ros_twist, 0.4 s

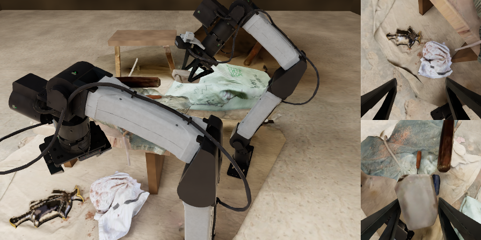R 205 -178 366, 54 32 -78, 64 -75 14, 62. L 316 231 302, 37 -23 -90, -51 -86 1, 79. Camera -65 539 704, 32 -76 -56, -92 -38 -1

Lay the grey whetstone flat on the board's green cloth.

right_twist: {linear: {x: 0.188, y: 0.202, z: -0.026}, angular: {x: -0.04, y: 0.20, z: -0.14}}
right_gripper: {position: 0.032}
left_twist: {linear: {x: 0.000, y: 0.000, z: 0.001}, angular: {x: 0.00, y: 0.00, z: 0.00}}
left_gripper: {position: 0.080}
